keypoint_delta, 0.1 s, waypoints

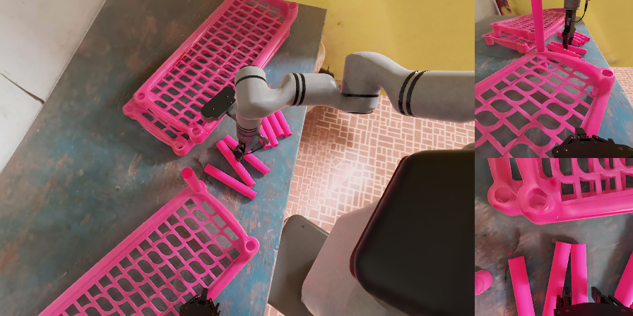R 23 715 269, 0 100 0, 67 0 74, 41. L -81 688 -103, 14 70 70, 98 0 -20, 0. Camera 743, 0 94 33, 100 0 0

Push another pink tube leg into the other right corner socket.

R500507501495499497502499503 L501503499497501498497501498
